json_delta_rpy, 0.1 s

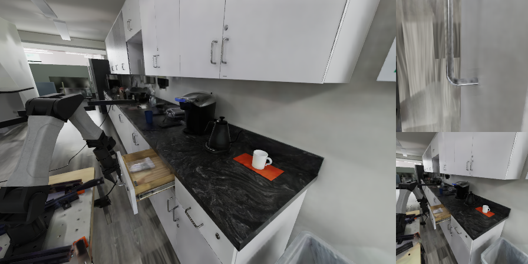R 228 265 135, 25 -1 -97, 97 3 25, 26. Camera 230 -480 664, 51 78 -36, 84 -54 3

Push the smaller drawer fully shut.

{"arm": {"position": {"x": 5.4, "y": -0.3, "z": 0.0}, "rotation": {"roll": 0.0, "pitch": -0.6, "yaw": -0.1}, "grip": 0.36}}
